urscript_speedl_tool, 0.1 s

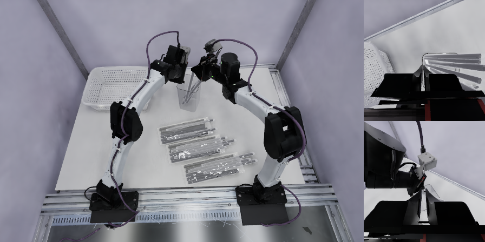R 29 656 670, -69 12 72, 73 14 67, 8. L -36 765 710, 25 71 66, 94 0 -35, 2. Camera 937, -3 85 52, 100 4 0

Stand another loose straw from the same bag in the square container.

speedl(in_tool([-0.072, -0.004, 0.017, -0.02, -0.06, 0.00]), a=5) # right
rq_move(255) # right
speedl(in_tool([0.000, 0.000, 0.000, 0.00, 0.00, 0.00]), a=5) # left
rq_move(255) # left
